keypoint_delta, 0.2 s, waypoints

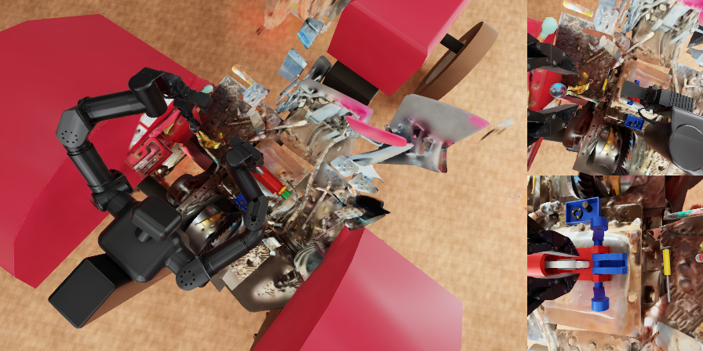R -29 1398 255, 13 99 -11, 69 -1 72, 29. L -256 1097 411, 21 97 -13, -42 -3 -91, 52. Camera 1586, 0 99 15, 100 0 0

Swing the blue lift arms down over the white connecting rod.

R500480500497500497503500503 L500500499499500496503500505
